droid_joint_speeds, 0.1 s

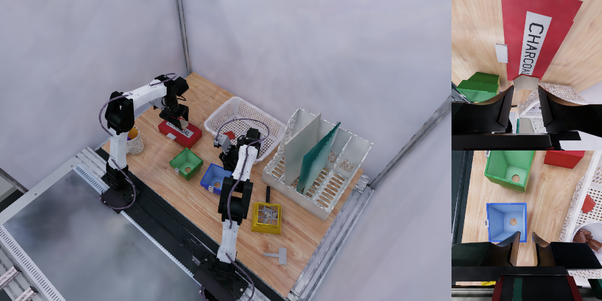R joints 25 117 100 -63 -43 -75, 343 -44 126, -18 67 -72, 97 24 -2, 27. L joints 1 114 99 -73 0 -102, 394 275 115, 1 0 -100, 97 23 1, 52. Camera -169 -454 1235, 43 35 -84, 63 -78 0

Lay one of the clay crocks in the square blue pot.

[-0.10, -0.15, 0.08, -0.22, -0.12, 0.63, 0.68, -0.24, -0.70, -0.77, 0.65, -0.03, 0.16, 0.87]
